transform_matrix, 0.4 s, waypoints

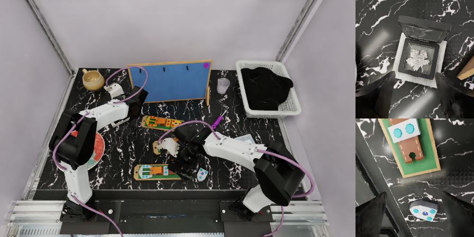R 158 -72 55, -8 37 -93, 94 -27 -19, 80. L 423 239 79, 54 63 -56, 73 -68 -7, 60. Camera -124 -21 889, 54 -2 -84, 0 -100 2
right matrix: 0.318 0.945 -0.078 0.158 0.891 -0.269 0.366 -0.072 0.325 -0.186 -0.927 0.055; gripper: 0.080
left matrix: 0.424 0.729 0.537 0.423 0.370 -0.681 0.632 0.239 0.827 -0.069 -0.558 0.079; gripper: 0.060

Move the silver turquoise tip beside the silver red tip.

right matrix: 0.491 0.871 0.000 0.147 0.871 -0.491 -0.020 -0.147 -0.018 0.010 -1.000 0.072; gripper: 0.081
left matrix: 0.358 0.747 0.560 0.432 0.375 -0.664 0.646 0.240 0.855 -0.021 -0.518 0.098
